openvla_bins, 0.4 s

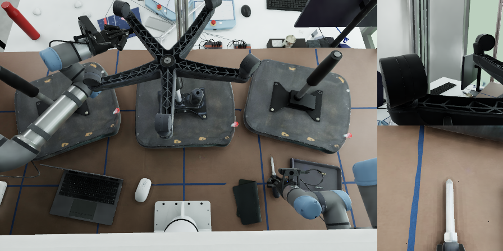R 422 259 1086, 0 -11 99, 100 -1 0, 22. L -230 -372 871, 80 -48 36, 58 77 -27, 0. Camera 1131, 0 -32 -95

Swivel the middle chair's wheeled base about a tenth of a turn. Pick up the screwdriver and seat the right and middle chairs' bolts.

128 128 128 128 128 128 0 140 119 130 128 134 145 0
